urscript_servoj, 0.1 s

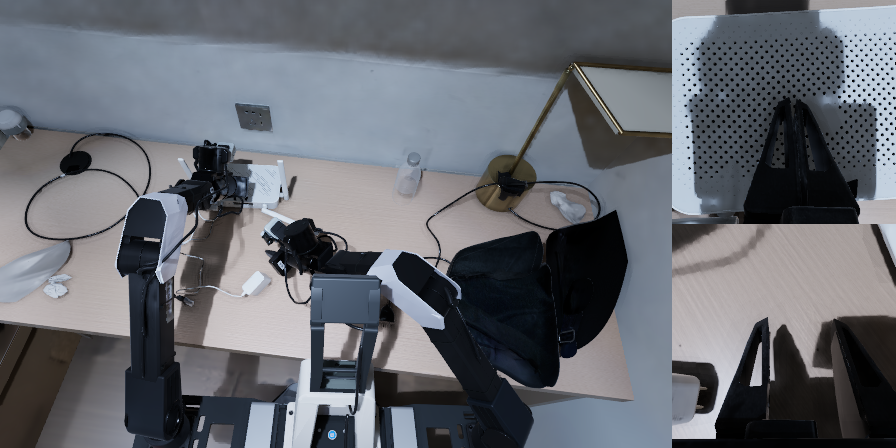R joints 54 136 -96 -12 -8 -8, 379 152 36, 49 63 -60, 79 -61 0, 36. L joints -7 124 -93 3 2 2, 560 272 50, 66 -7 -75, -10 -99 0, 0. Camera -40 11 926, 48 -1 -88, 2 -100 2
servoj([0.9351, 2.3790, -1.6814, -0.2029, -0.1448, -0.1449]) # right
rq_move(169) # right
servoj([-0.1229, 2.1581, -1.6154, 0.0585, 0.0430, 0.0291]) # left
rq_move(255) # left

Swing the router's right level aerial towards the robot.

servoj([0.7923, 2.3679, -1.8915, 0.0879, 0.0700, -0.3011]) # right
rq_move(171) # right
servoj([-0.1190, 2.1707, -1.6334, 0.0886, 0.0343, 0.0281]) # left
